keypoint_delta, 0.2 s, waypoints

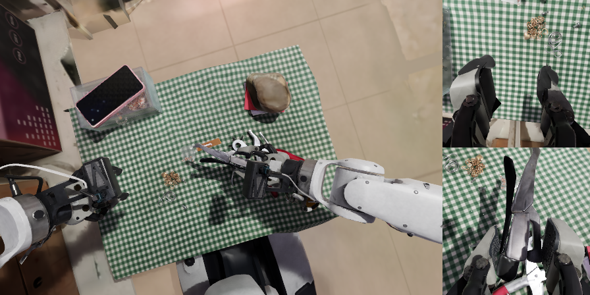R 40 547 -12, -83 52 20, 16 -12 98, 45. L -226 488 -63, 44 87 22, 38 4 -93, 40. Camera 683, -1 100 3, 100 1 0

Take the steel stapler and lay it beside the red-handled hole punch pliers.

R528499493512495566502506476 L477493487499499517498502495
